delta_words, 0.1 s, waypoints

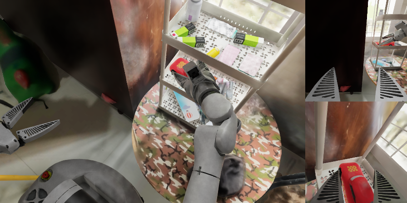R 134 712 480, -14 55 83, 84 -38 39, 96. L -358 670 279, 57 36 74, 79 -1 -61, 119. Camera 1019, 0 90 43, 100 0 0

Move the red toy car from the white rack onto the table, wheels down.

R right 10 down 5 near 10 tipnear 1 ccw 2 tipright 2 close 8
